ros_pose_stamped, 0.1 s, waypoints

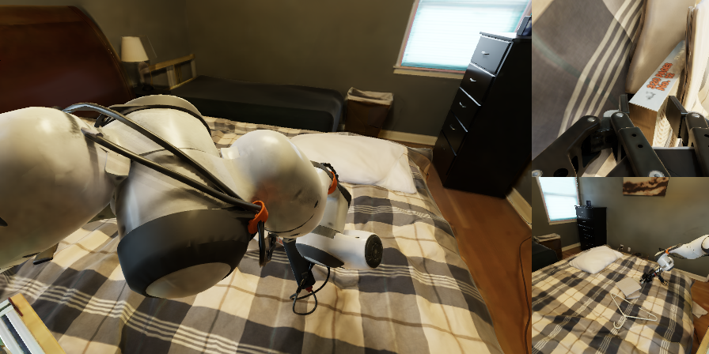R 655 -147 56, 28 71 -64, 23 60 77, 39. Camera 117 -403 695, 70 46 -55, 57 -82 3
pose: {position: {x: 0.6551, y: -0.1472, z: 0.0557}, orientation: {x: 0.169, y: 0.890, z: 0.415, w: 0.081}}
gripper: {position: 0.0392}

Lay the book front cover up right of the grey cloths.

pose: {position: {x: 0.6317, y: -0.1510, z: 0.1111}, orientation: {x: 0.167, y: 0.891, z: 0.415, w: 0.071}}
gripper: {position: 0.0000}
